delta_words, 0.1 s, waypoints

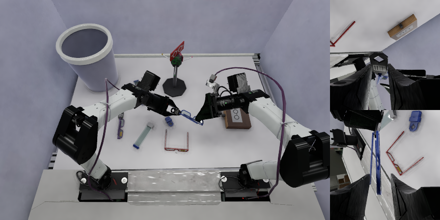R 143 673 345, -87 49 7, 47 77 44, 34. L 42 702 389, 62 78 13, 39 -45 80, 25. Camera 851, 0 87 49, 100 0 0

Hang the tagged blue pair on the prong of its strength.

R left 4 up 4 near 6 tipaway 1 cw 3 tipleft 2 open 2 L down 1 tipaway 1 close 25
